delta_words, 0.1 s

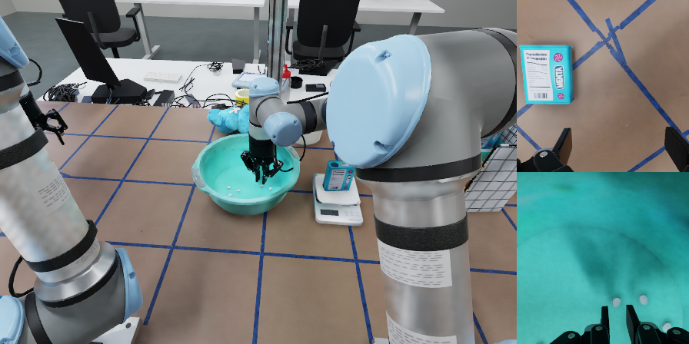R 17 632 669, 0 100 0, 90 0 -44, 21. L -604 519 659, 0 100 0, 70 0 72, 87. Camera 674, 1 67 74, 100 -1 0

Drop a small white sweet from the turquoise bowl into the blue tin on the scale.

R right 1 down 4 away 1 tipaway 0 close 1 L open 1
